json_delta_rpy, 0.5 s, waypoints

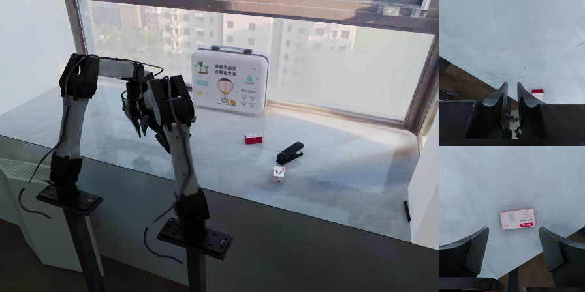R 312 -9 58, 51 -34 -79, -60 -80 -4, 86. L 352 164 75, -5 2 -100, 80 -60 -5, 16. Camera -645 -562 794, 78 31 -55, 37 -93 0

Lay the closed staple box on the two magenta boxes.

{"right": {"position": {"x": -3.6, "y": -10.3, "z": -6.4}, "rotation": {"roll": -3.5, "pitch": 0.6, "yaw": -0.2}, "grip": 1.00}, "left": {"rotation": {"roll": 0.1, "pitch": -0.1, "yaw": 0.0}}}
